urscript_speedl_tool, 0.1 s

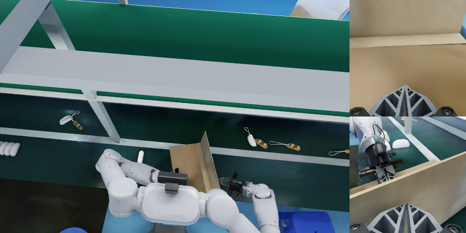R 286 1218 265, -81 44 40, 44 0 90, 0. L 122 1373 295, 87 49 9, 9 1 -100, 0. Camera 1395, 2 87 50, 100 -2 0

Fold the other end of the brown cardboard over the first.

speedl(in_tool([0.023, -0.017, 0.054, 0.04, 0.05, -0.04]), a=5) # right
rq_move(255) # right
speedl(in_tool([0.000, 0.000, 0.000, 0.00, 0.00, 0.00]), a=5) # left
rq_move(255) # left
